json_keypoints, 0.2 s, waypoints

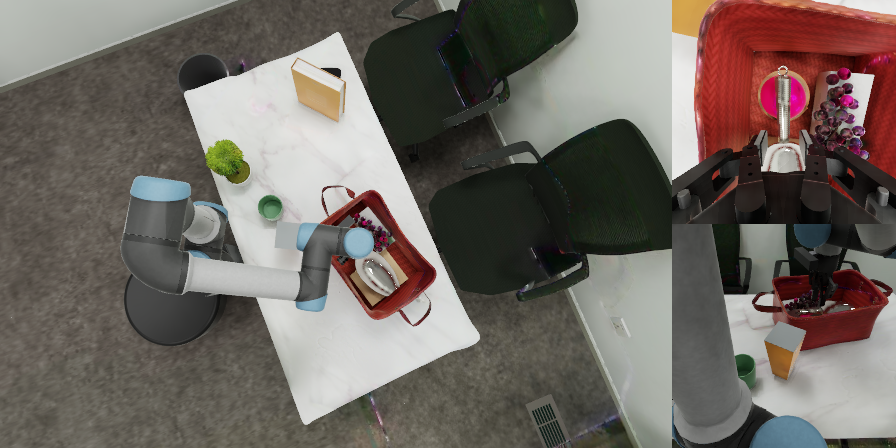R 465 -147 165, 0 1 -100, 95 31 0, 36. Camera 383 -184 1508, 5 10 -99, 90 -43 0
{"arm": {"points": [465.4, -147.9, 285.2, 439.1, -155.8, 165.2, 491.9, -138.6, 165.3]}}

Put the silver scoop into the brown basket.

{"arm": {"points": [465.5, -146.8, 362.2, 439.4, -155.3, 242.1, 492.4, -137.4, 242.3]}}
